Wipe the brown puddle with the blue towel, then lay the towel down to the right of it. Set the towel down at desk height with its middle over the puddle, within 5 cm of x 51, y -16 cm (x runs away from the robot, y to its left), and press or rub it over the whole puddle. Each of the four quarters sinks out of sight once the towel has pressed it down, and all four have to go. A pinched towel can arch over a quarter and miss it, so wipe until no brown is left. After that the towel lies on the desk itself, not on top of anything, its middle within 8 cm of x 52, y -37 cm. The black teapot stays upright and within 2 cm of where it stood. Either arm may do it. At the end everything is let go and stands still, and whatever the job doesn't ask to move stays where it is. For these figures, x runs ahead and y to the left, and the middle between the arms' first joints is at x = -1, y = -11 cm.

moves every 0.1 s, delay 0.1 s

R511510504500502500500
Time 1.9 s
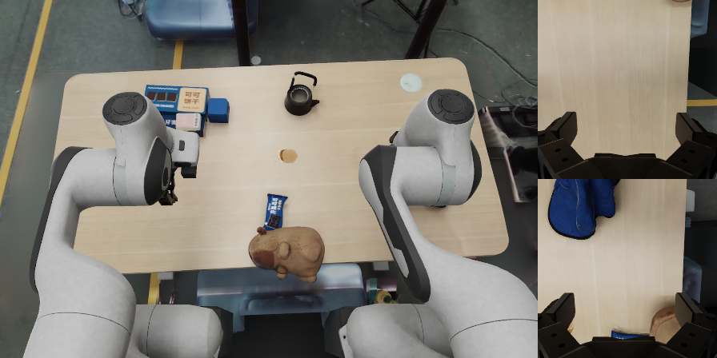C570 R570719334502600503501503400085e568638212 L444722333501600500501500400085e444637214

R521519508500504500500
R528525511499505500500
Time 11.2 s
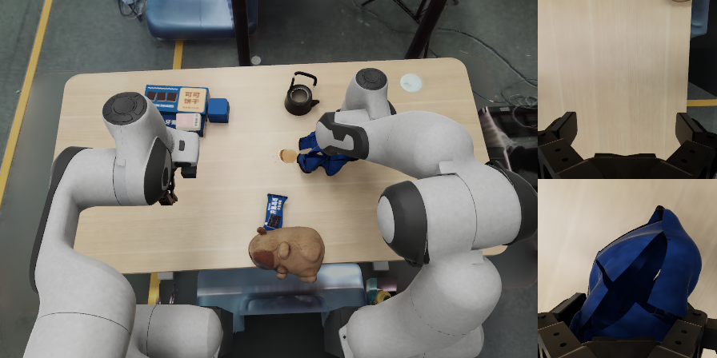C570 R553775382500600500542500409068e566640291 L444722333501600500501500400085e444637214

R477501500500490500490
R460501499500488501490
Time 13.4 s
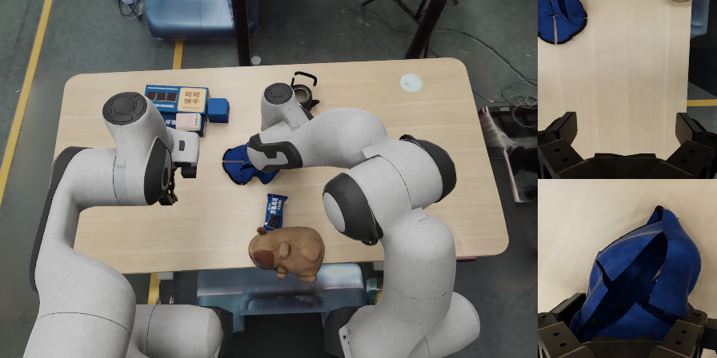C570 R505792383500600500554499416068e548654305 L444722333501600500501500400085e444637214

R518502506
R529503506
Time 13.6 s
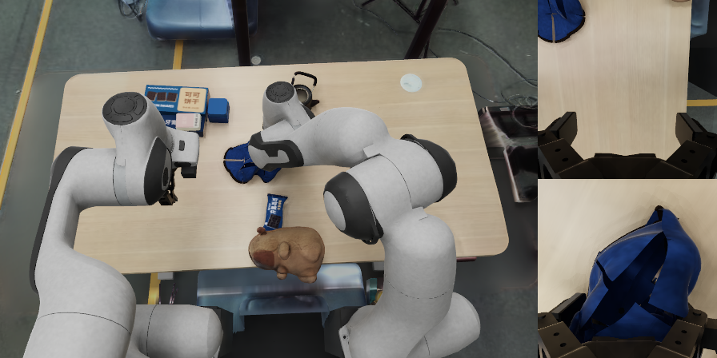C570 R507792385500600500554499416068e549655306 L444722333501600500501500400085e444637214

R527502504
R527502502
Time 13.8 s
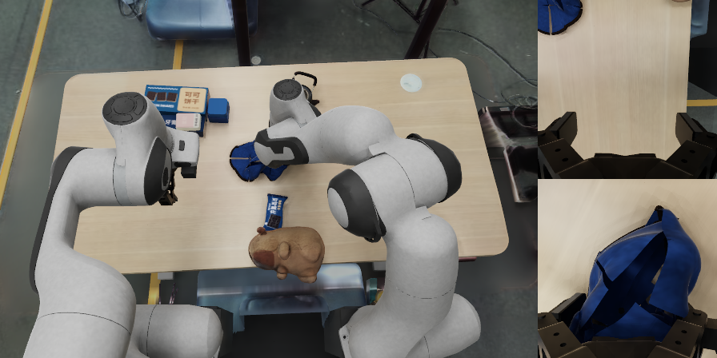C570 R515793387501600499554499416068e551654306 L444722333501600500501500400085e444637214

R525502500
R531502501
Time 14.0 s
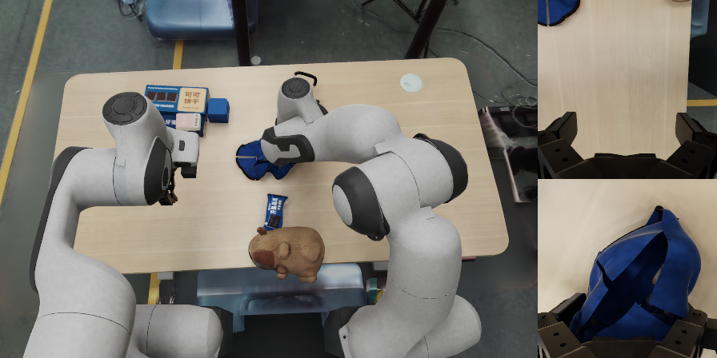C570 R518792387501600499554499416068e553654306 L444722333501600500501500400085e444637214

R529502504
R520502504
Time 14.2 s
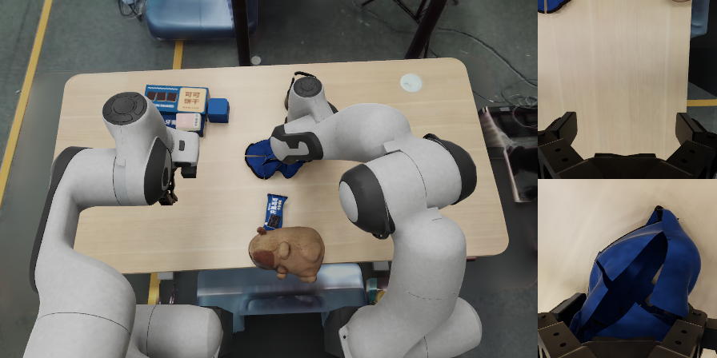C570 R524792388501600499554499416068e555653306 L444722333501600500501500400085e444637214

R500502504
R487502505
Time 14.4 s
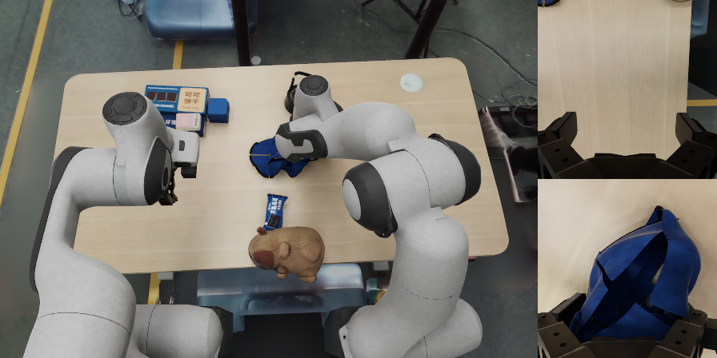C570 R527792389501600500554499416068e556653306 L444722333501600500501500400085e444637214

R469502505
R463503505
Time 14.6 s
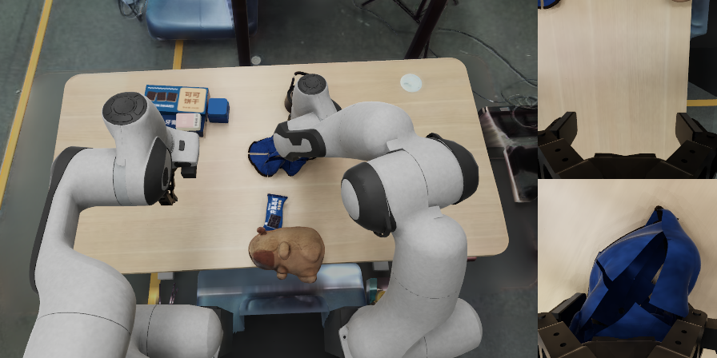C570 R521792390500600500554500416068e554654307 L444722333501600500501500400085e444637214

R468503504
R470503505
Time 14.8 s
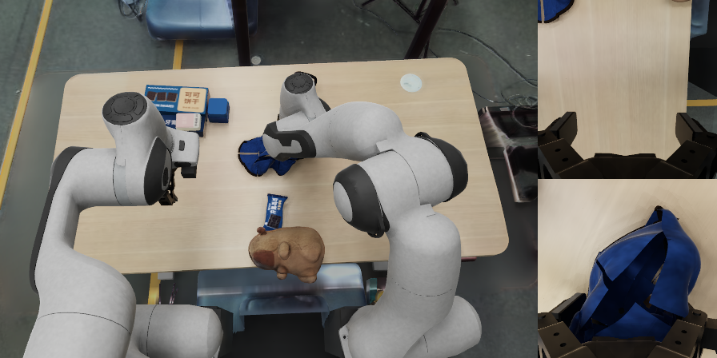C570 R515792390500600500554500416068e552656307 L444722333501600500501500400085e444637214

R468502506
R476502504
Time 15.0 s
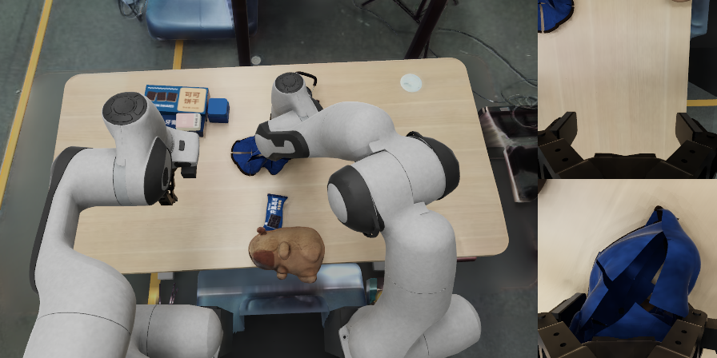C570 R510792391500600500554500416068e549657308 L444722333501600500501500400085e444637214

R491503504
R504503505
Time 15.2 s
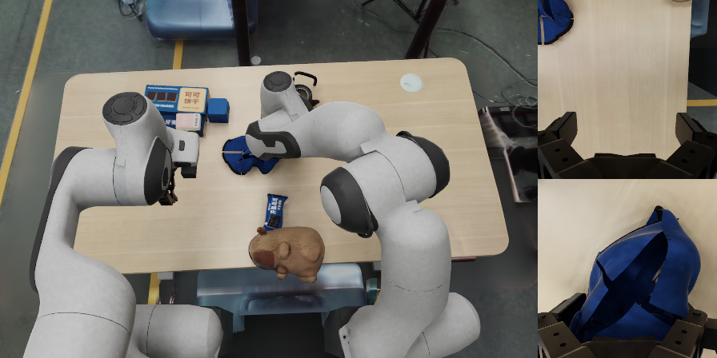C570 R504792391500600499554499416068e547659309 L444722333501600500501500400085e444637214

R518503507
R529503506
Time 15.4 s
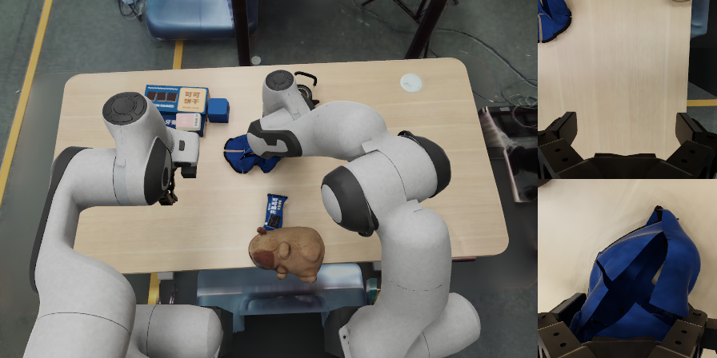C570 R506792393500600500554499416068e548659309 L444722333501600500501500400085e444637214

R526502503
R527502501
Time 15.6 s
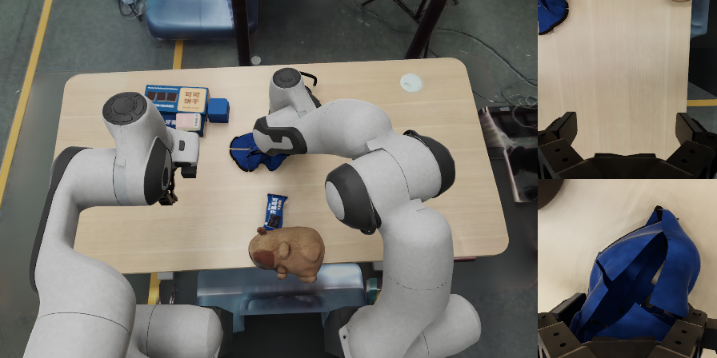C570 R514793395501600499554499416068e550658310 L444722333501600500501500400085e444637214

R525502499
R531502500
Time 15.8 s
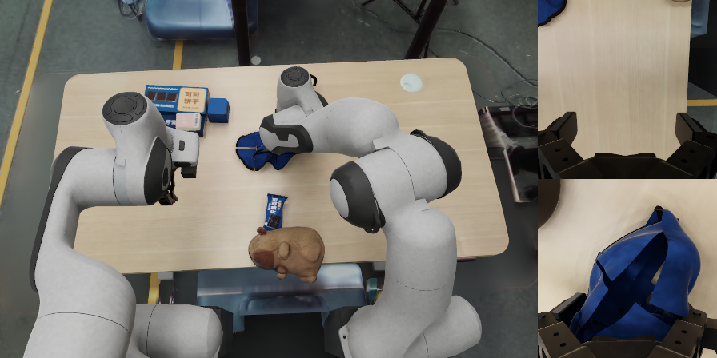C570 R518792395501600499554499416068e553658310 L444721333501600500501500400085e444637214

R529502500
R519502498
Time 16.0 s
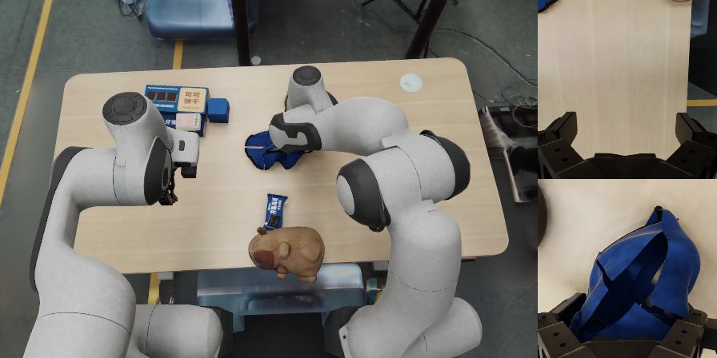C570 R525792396501600499554499416068e555657309 L444721333501600500501500400085e444637214

R517489496
R521475495
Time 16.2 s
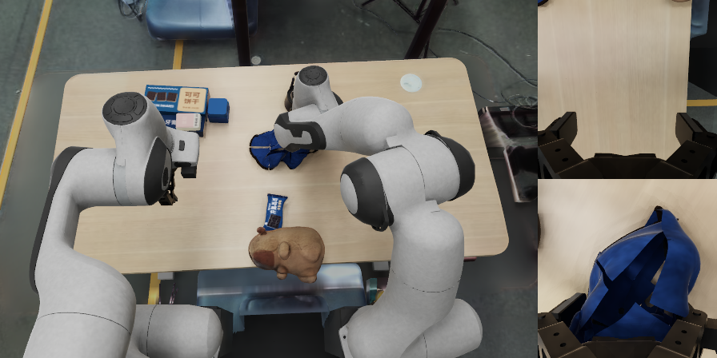C570 R528792395501600499554499416068e557655308 L444721333501600500501500400085e444637214

R527466493
R529468491
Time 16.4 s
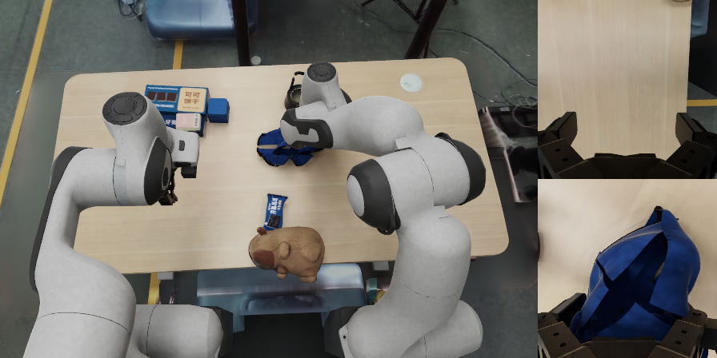C570 R534784395501600500554499416068e559651305 L444721333501600500501500400085e444637214

R532483491
R534492492
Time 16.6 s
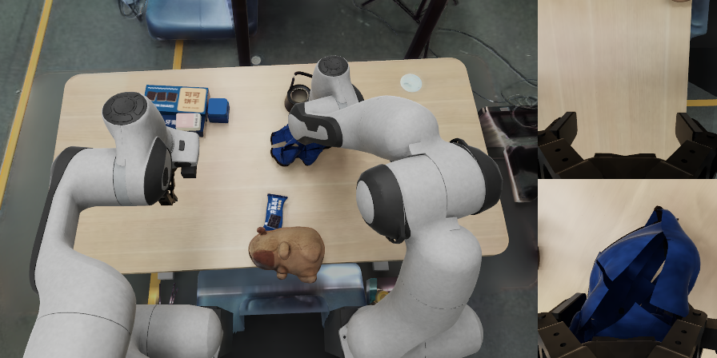C570 R539780394501600500554499416068e561648302 L444721333501600500501500400085e444637214

R528496493
R528497493
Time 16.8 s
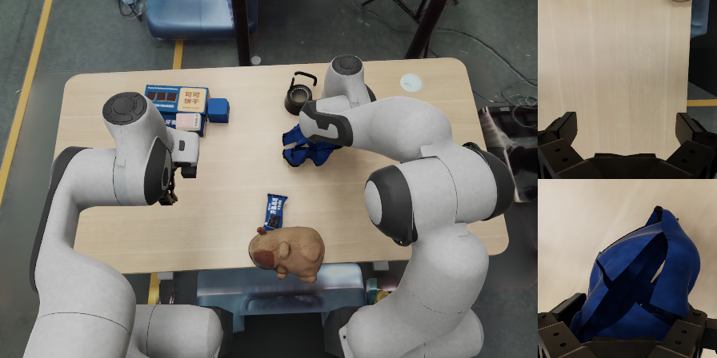C570 R547778392501600499554499416068e564646299 L444721333501600500501500400085e444637214

R531499492
R533501492
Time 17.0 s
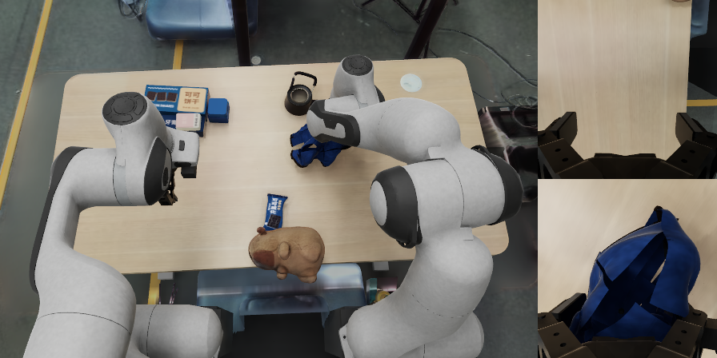C570 R554778391501600499554499416068e566645298 L444721333501600500501500400085e444637214

R533503493
R531504493
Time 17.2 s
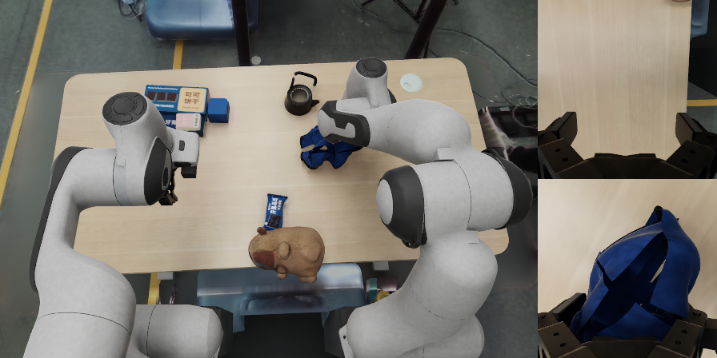C570 R561778390501600499554499416068e568644297 L444721333501600500501500400085e444637214

R529505493
R525511494
